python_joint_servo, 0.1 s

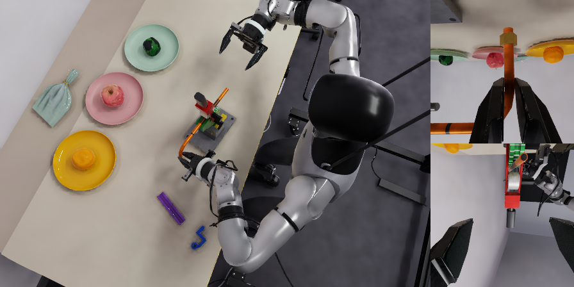R joints -83 -85 94 20 -82 21 -78, 297 -154 215, 19 96 -22, -98 19 -2, 80. L joints -63 79 -79 -32 88 1 -44, 331 131 105, 84 -16 -51, 20 98 1, 10. Camera 153 304 972, 12 -27 -96, -91 -40 0
right.servo_j([-1.443, -1.476, 1.641, 0.345, -1.437, 0.365, -1.369])
right.gripper.move(0.080)
left.servo_j([-1.092, 1.380, -1.377, -0.554, 1.543, 0.020, -0.764])
left.gripper.move(0.010)

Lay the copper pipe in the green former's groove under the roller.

right.gripper.move(0.081)
left.servo_j([-1.110, 1.324, -1.378, -0.582, 1.539, -0.001, -0.850])
left.gripper.move(0.000)
